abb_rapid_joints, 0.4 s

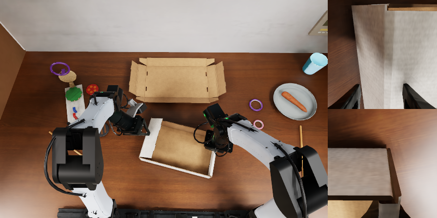R joints 24 101 58 -47 1 38, 265 -134 28, 0 -1 -100, -24 -97 1, 9. L joints 1 111 72 -60 35 16, 308 151 69, -14 -59 -80, -19 -77 60, 42. Camera 42 55 868, 42 2 -91, 2 -100 -1
T_ROB_R: MoveAbsJ [24.2,101.4,57.6,-46.8,1.1,38.1], vmax, fine, tool0;
T_ROB_R: g_MoveTo 8.5;
T_ROB_L: MoveAbsJ [0.7,110.6,72.0,-60.5,34.9,16.5], vmax, fine, tool0;
T_ROB_L: g_MoveTo 42.3;

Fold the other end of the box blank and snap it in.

T_ROB_R: MoveAbsJ [24.5,101.4,57.5,-46.7,0.9,38.5], vmax, fine, tool0;
T_ROB_R: g_MoveTo 1.1;
T_ROB_L: MoveAbsJ [-5.7,107.4,69.2,-55.3,26.9,6.4], vmax, fine, tool0;
T_ROB_L: g_MoveTo 43.7;
